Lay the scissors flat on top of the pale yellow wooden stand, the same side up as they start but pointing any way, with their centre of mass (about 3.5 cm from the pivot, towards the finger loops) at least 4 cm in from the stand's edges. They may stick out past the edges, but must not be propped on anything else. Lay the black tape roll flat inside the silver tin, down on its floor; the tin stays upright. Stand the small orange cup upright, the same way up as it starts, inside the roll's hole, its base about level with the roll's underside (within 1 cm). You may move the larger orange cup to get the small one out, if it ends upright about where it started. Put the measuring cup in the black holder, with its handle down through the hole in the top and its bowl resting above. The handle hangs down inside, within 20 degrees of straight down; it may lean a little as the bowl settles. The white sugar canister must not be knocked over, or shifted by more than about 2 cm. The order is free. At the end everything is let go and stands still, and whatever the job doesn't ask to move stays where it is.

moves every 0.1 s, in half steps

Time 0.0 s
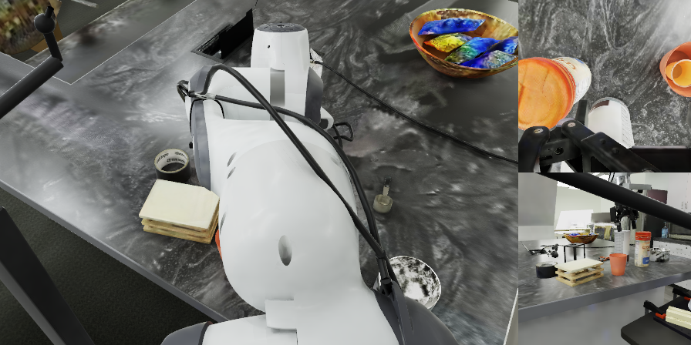C548 R511672377502598481407509536087e509584272

R484490517502512500467
R468478536502524498467
R462474555502528498471
R467482561502530498481
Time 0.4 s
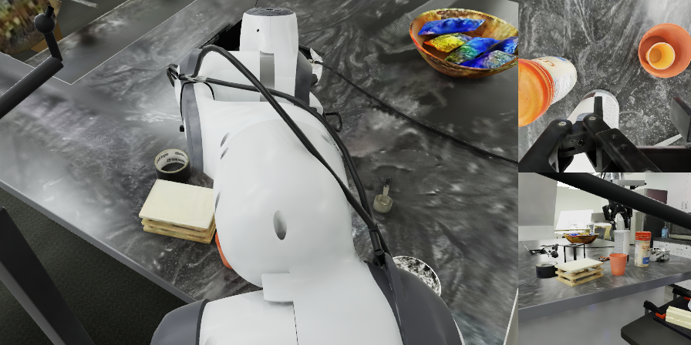C548 R505668385500598483415509551058e509583277

R482494566504532499491
R488500569505530497500
R500510569503530496500
R512516570503530496500
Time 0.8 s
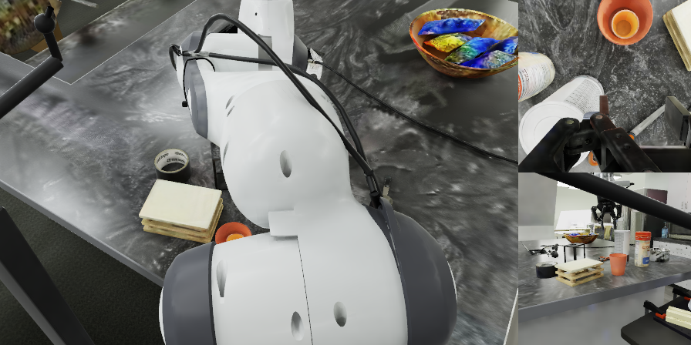C548 R503669397498599485427509568054e510582287

R523524566503530496500
R526528561503530495500
R530530555503530495500
R532532554503530495500
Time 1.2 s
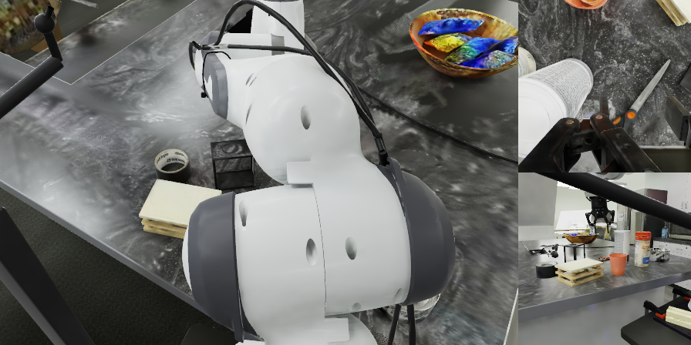C548 R509675410498599488447509584054e514582300

R539536547503530496500
R542538545503530496500
R545540538501530494500
R546540534501530494500
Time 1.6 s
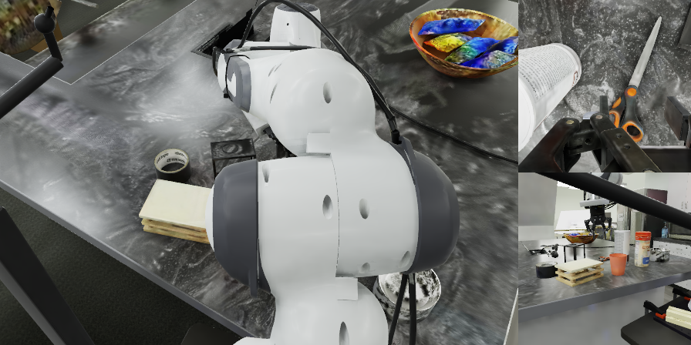C548 R518684419499599490467509594054e517583309

R527524520501518496500
R526522513502514498500
R524522511501518496500
R532530513501518496500
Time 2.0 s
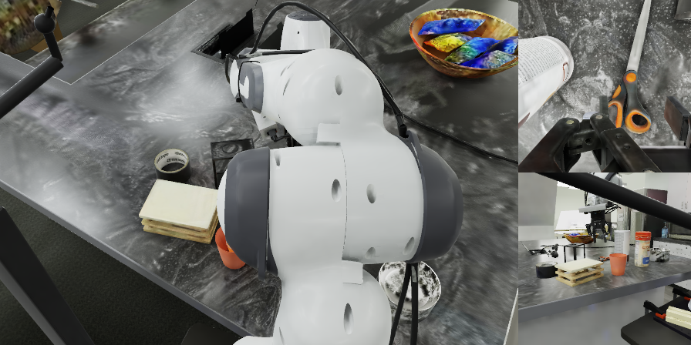C548 R523689421499600490480509597054e519584313

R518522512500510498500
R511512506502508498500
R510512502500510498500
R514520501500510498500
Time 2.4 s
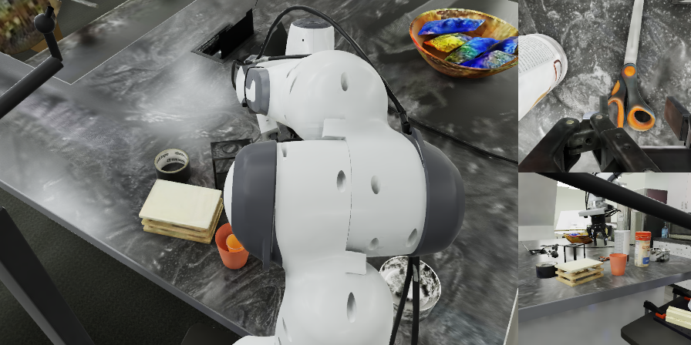C548 R526693422500600491487509599054e521585315

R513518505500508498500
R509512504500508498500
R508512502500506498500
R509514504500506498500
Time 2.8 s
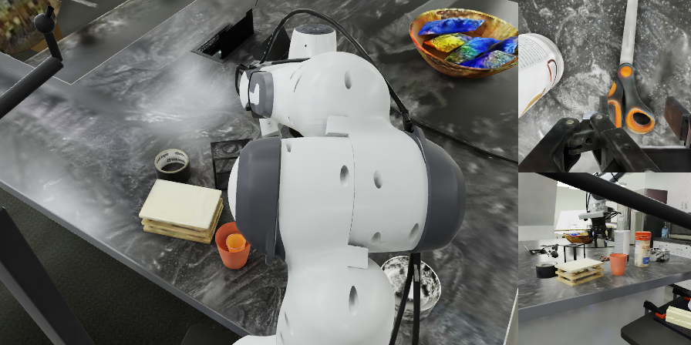C548 R527695423500600491492509599054e522585317

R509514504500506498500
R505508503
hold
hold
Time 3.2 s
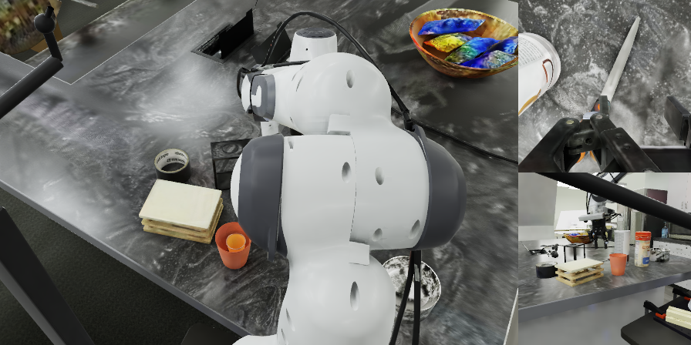C548 R528697423500600491494509599054e522585317

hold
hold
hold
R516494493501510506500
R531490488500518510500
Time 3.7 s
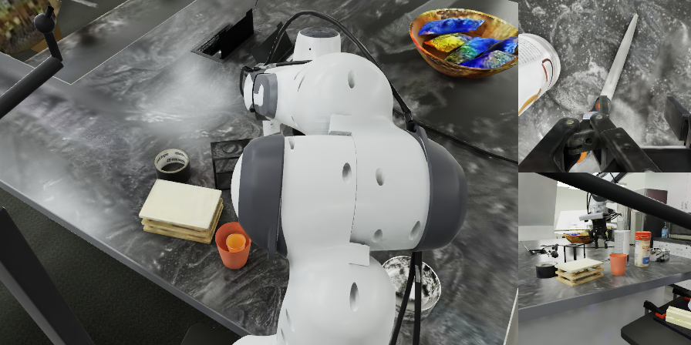C548 R530696423498600491499509600054e522585317

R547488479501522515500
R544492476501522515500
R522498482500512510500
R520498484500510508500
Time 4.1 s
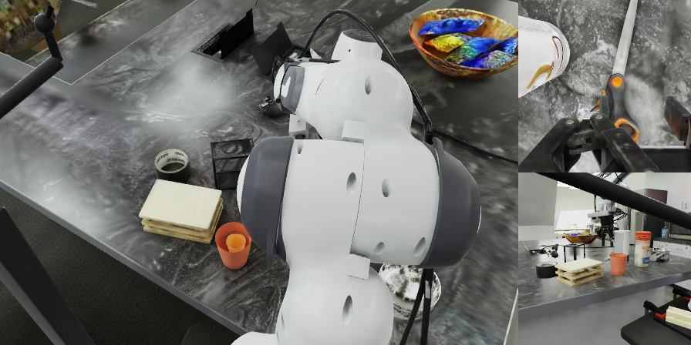C548 R538695419489599492511509599054e524584314

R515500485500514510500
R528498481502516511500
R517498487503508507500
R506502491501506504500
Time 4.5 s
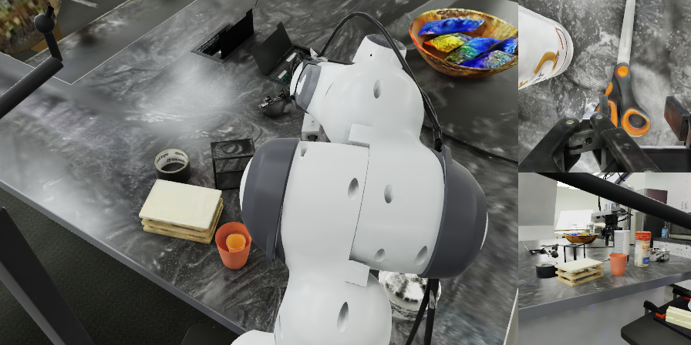C548 R542695416483598494519509598054e524584312

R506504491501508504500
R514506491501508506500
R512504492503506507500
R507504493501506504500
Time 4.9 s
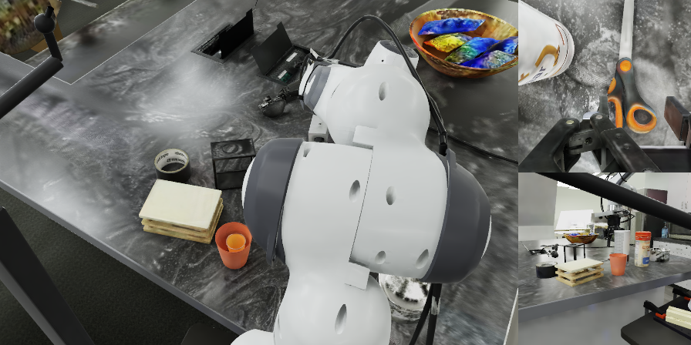C548 R545696414480598496524509597054e524584311

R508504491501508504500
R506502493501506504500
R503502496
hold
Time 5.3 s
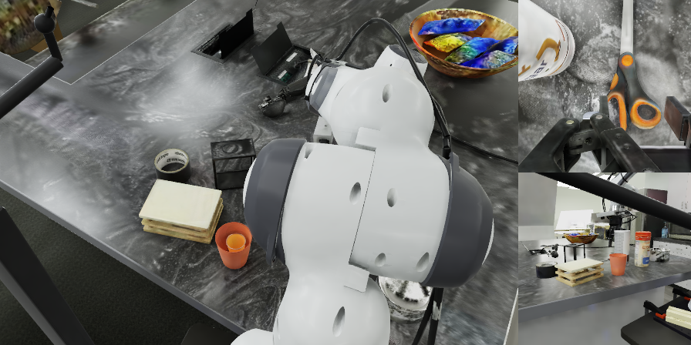C548 R546696413478597497527509596054e525584311

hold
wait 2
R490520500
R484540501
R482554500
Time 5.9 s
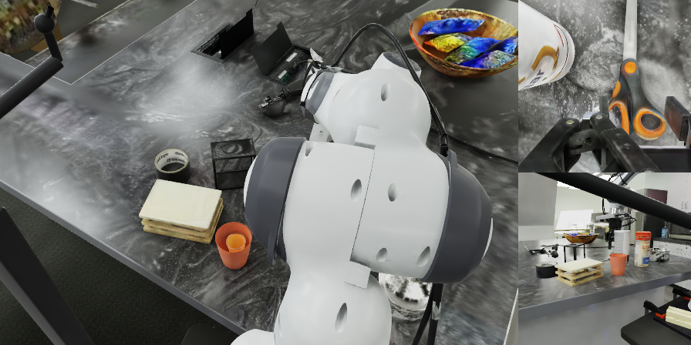C548 R544700413477597497527509596054e525584312

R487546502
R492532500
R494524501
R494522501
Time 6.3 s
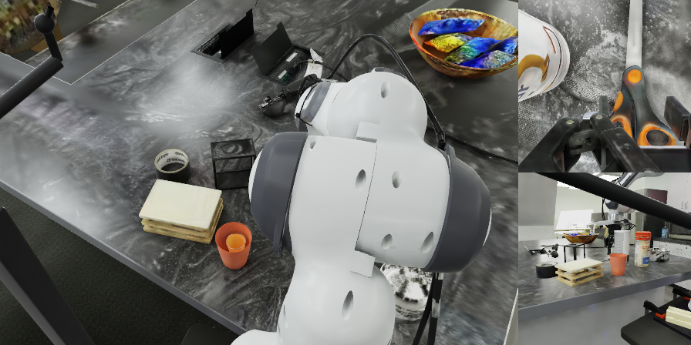C548 R542708413477597497527509596054e526585315

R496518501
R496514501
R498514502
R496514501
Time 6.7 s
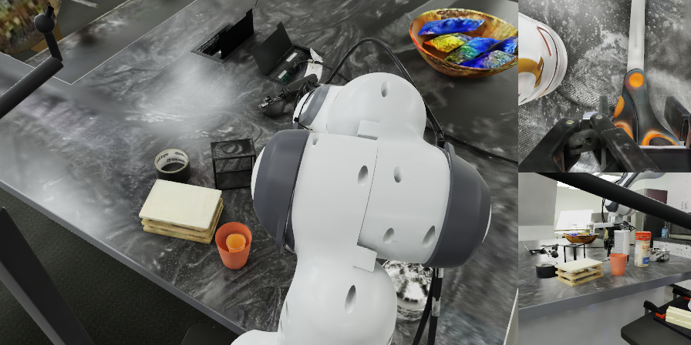C548 R542711413477597497527509596054e527585316

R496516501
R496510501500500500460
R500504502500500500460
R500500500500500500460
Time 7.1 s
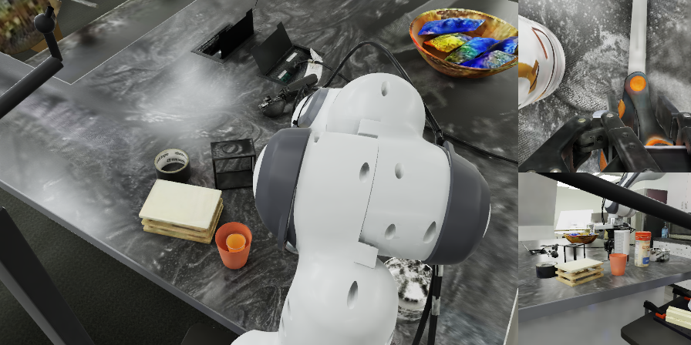C548 R541713413477597497527509596040e527586317

R500500500500500500460
R500500500500500500463
R500500500500500500463
R504484501500500500463
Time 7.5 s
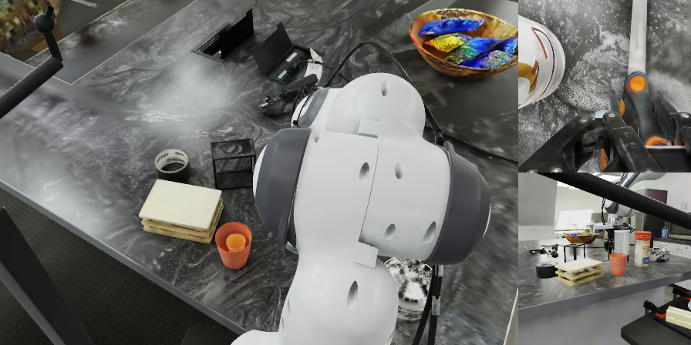C548 R541713413477597497527509596037e527585316

R508470502
R512436500
R514414501
R502404502
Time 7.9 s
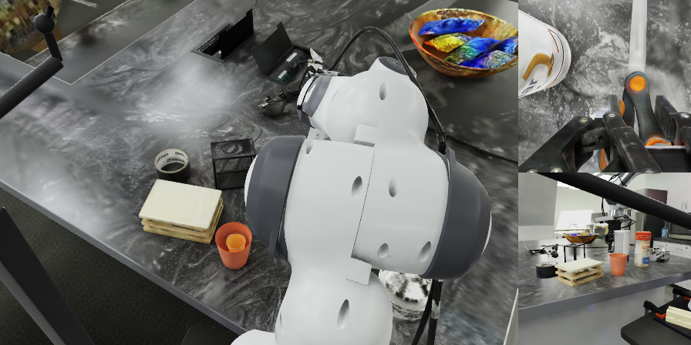C548 R543702414477597498527508596037e525584312

R489408502
R475428503
R471440504
R481470502
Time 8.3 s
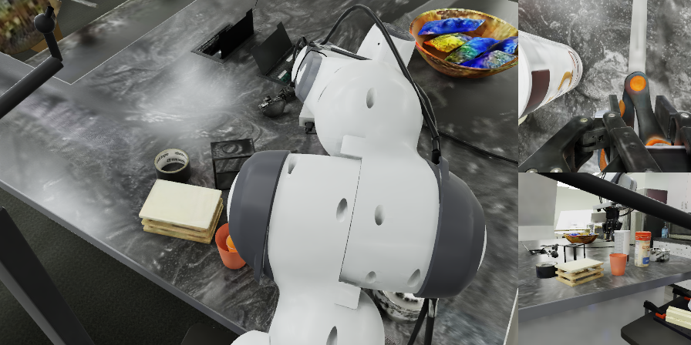C548 R538685415478597498527509596037e521583307

R494492501
R504504499
hold
hold
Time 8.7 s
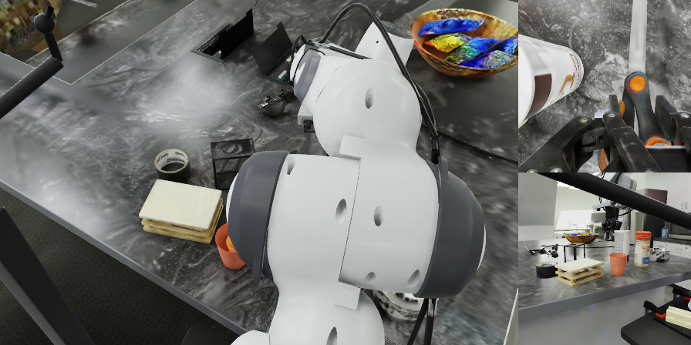C548 R538685415477597497527509596037e521583306

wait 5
R479482504500498500490
R456464507
R434460511
R432472511
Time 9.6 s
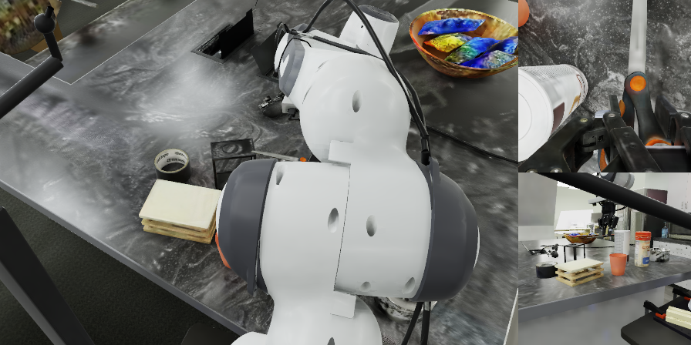C548 R531679416478597497526509596037e519582305

R434490513
R432494515
R430498512500498500490
R431504510
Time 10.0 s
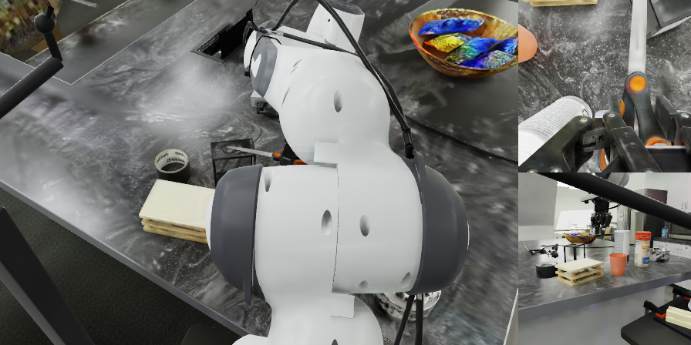C548 R515678418478597497525509596037e517582304

R430506502
R429506496
R429506487
R431504486
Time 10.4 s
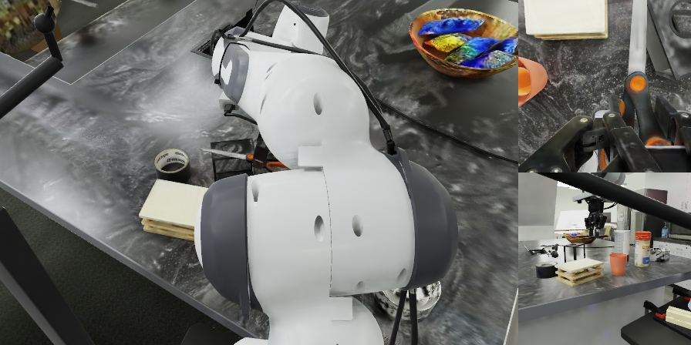C548 R500679417478597496524509597037e515582303

R432504484
R432504484502498500490
R432506484
R432506484
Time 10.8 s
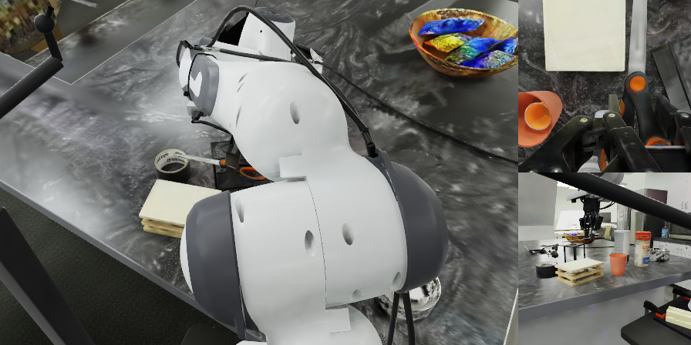C548 R486679414478597496523509597037e512582301

R432506484
R430506484
R430506484
R432508482
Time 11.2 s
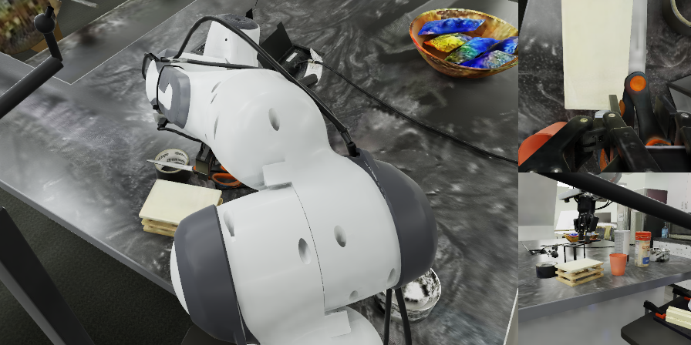C548 R474680411478597496523509597037e510582299

R461504490
R467506491
R467504493500500500490
R453506490
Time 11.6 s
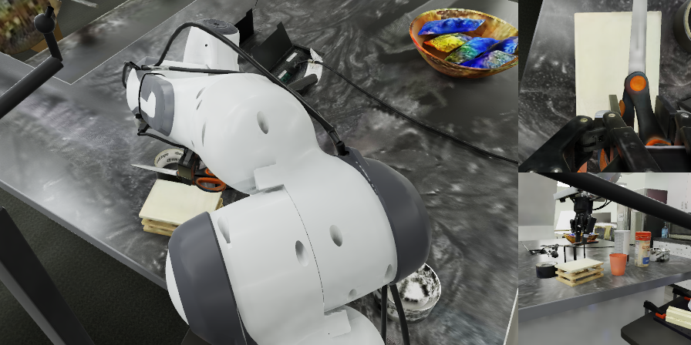C548 R466681408478597496523509597037e509582299

R470504496
R484506499
R484508499
R478508496
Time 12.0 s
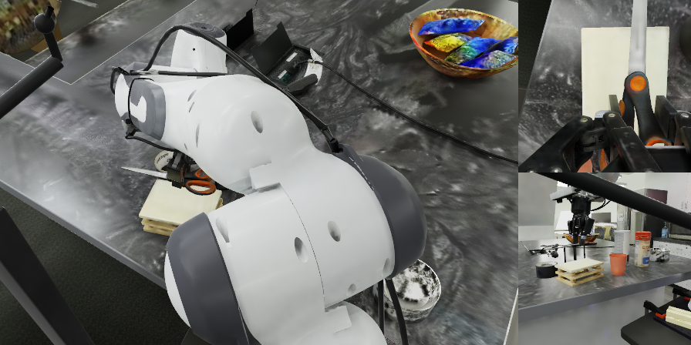C548 R460682407478597496523509597037e509582300

R482506496
R486506497
R486508499
R484508499
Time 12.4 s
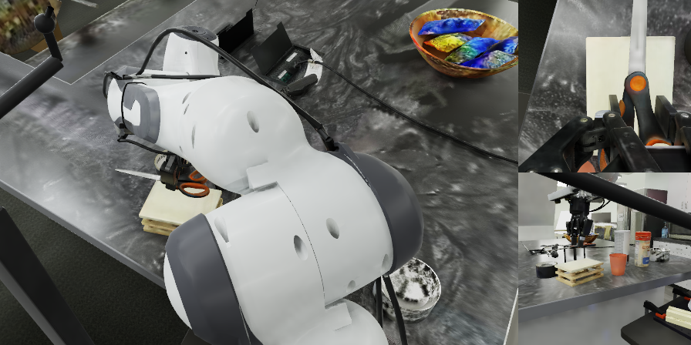C548 R457683406478597496523509597037e509582300

R486506499
R492504498
R496502499
hold
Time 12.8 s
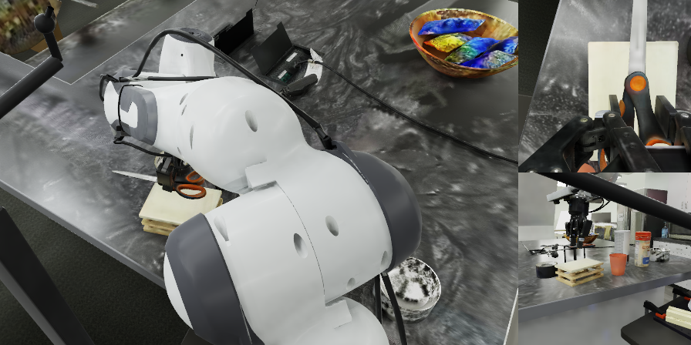C548 R455684406478597496523509597037e509582300

hold
R500524502
R500542500
R500548500
R500524502
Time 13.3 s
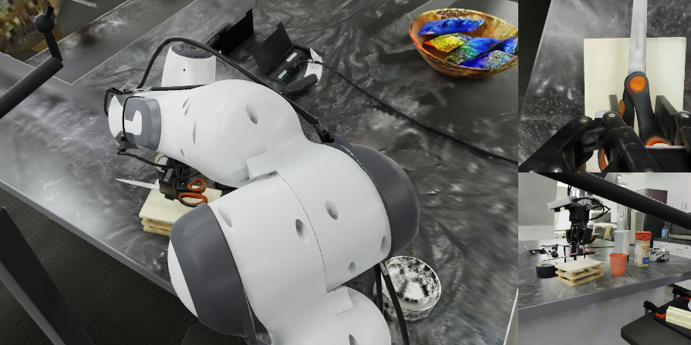C548 R456691406478597496523509597037e509583303

R498514500
R498516500
R498524500
R500520502
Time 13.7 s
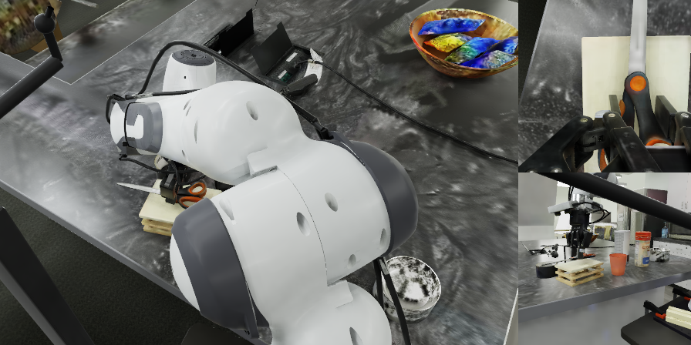C548 R456694406478597496523509597037e509583305

R500514502
R500510500
R498512500
R498514500
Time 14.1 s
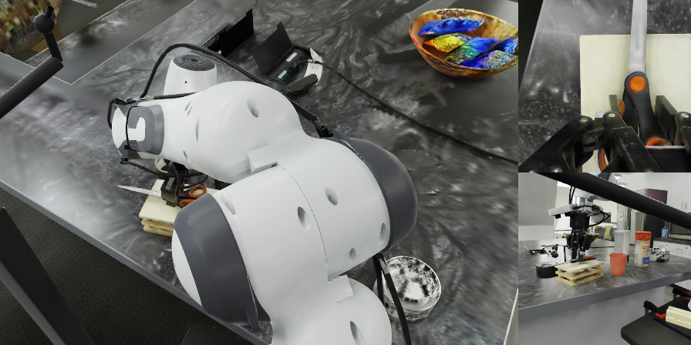C548 R456696406478597496523509597037e509583306

R498512502500498500514
R500506502500498500513
R498500502500500500513
R500500500500500500507
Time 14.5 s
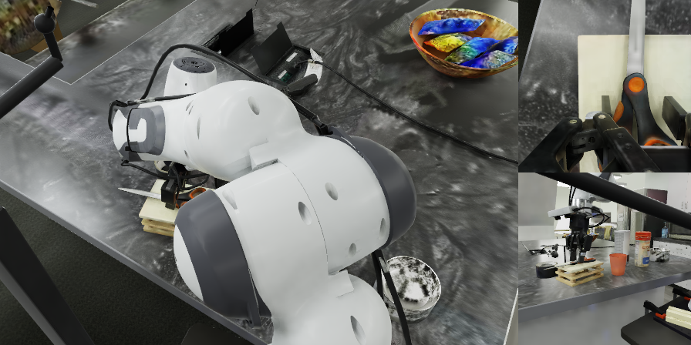C548 R455697406478597496523509597050e510583307

hold
hold
R502480509
R507458518500498498500
R504460542501496494482
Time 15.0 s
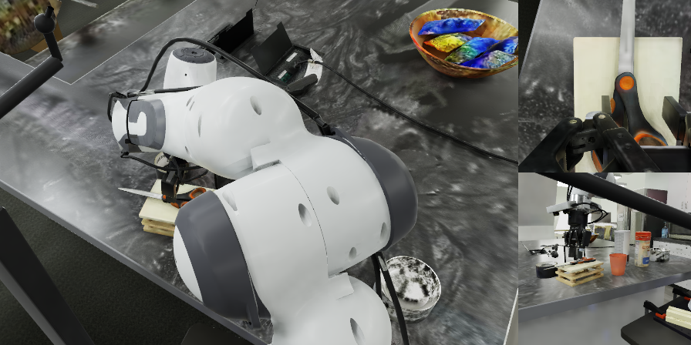C548 R456692409479598497521508597049e510583308

R496482558500496490482
R487504571500496490486
R487502573500496490500
R490494569502496490500
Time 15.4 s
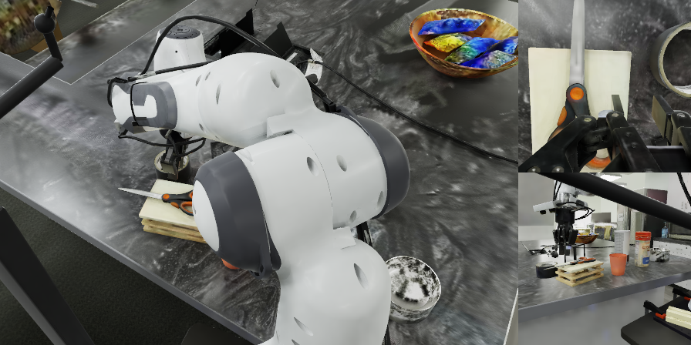C548 R454691423486599498519505598032e512587321

R486494567500494490500
R488500569500494490500
R489502571500496490500
R493500542502498492500
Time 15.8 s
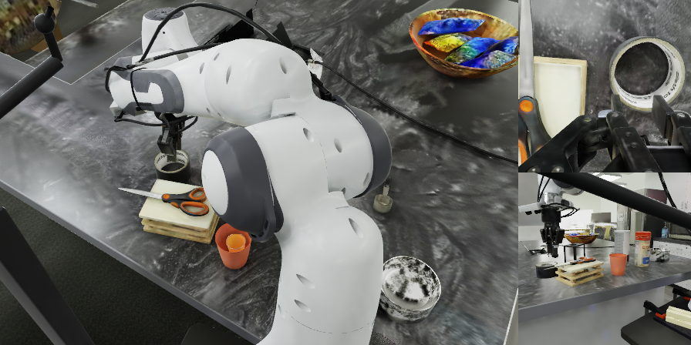C548 R452691436492600498515503599032e512593335

R493500535501498494500
R495498536501498494500
R491500543501498494500
R496504528
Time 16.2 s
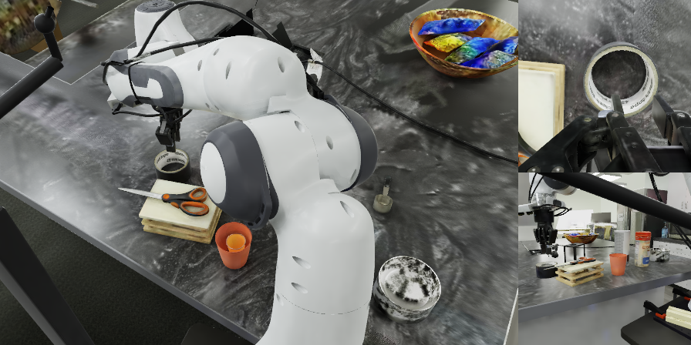C548 R451692443496600499514501599032e511598341

R498502520501498496500
R498502518
R494506521499498496500
R496508518
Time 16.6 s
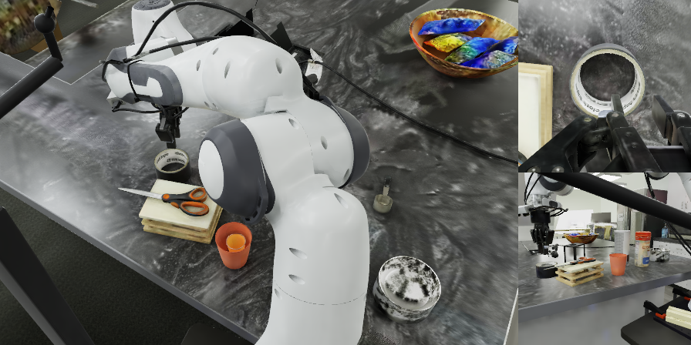C548 R450692447498600499513501599032e510601344

R497504516
R499502514500498498500
R499504514
R495504513500500498500
